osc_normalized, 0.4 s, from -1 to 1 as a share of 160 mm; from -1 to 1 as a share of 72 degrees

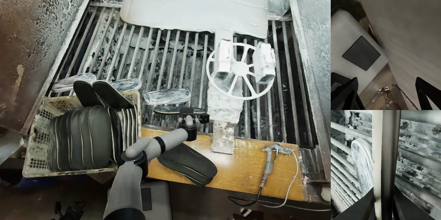R 554 -373 31, 64 -9 -76, -76 10 -64, 18. L 146 233 -183, 42 -41 -81, 66 -47 58, 74. Base. Camera 220 -254 939, 37 -2 -93, -11 -99 -2

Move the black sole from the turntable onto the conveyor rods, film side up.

[-0.003, -0.017, -0.101, 0.001, 0.005, -0.001, 1.00, 0.000, 0.000, 0.000, 0.000, 0.000, 0.000, -0.64, 0.000, 0.000, 0.000]
